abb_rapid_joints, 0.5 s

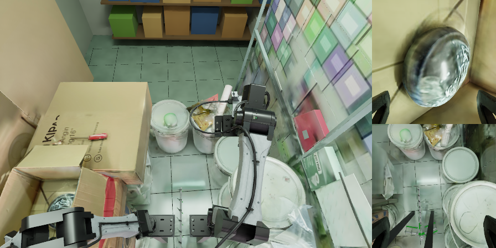R joints -12 76 98 -84 -6 -10, 272 -173 445, 47 0 -88, 0 -100 0, 98. L joints 110 117 84 -71 39 24, -15 478 208, 65 4 -76, 76 0 65, 92. Camera -94 1 1041, 54 -2 -84, -1 -100 2
T_ROB_R: MoveAbsJ [-11.8,76.2,98.3,-84.3,-5.8,-10.4], vmax, fine, tool0;
T_ROB_R: g_MoveTo 98.1;
T_ROB_L: MoveAbsJ [110.0,116.9,84.1,-71.3,38.6,24.3], vmax, fine, tool0;
T_ROB_L: g_MoveTo 92.2;

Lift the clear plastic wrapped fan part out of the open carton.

T_ROB_R: g_MoveTo 98.2;
T_ROB_L: MoveAbsJ [110.1,119.5,82.5,-71.2,39.8,25.6], vmax, fine, tool0;
T_ROB_L: g_MoveTo 93.2;
